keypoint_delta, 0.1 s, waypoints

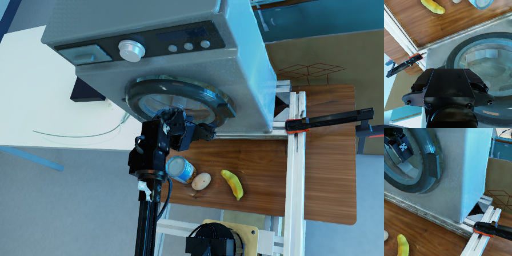R -218 530 265, 8 91 41, -87 -14 48, 50. Camera 812, -37 83 41, 91 41 0

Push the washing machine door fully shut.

done
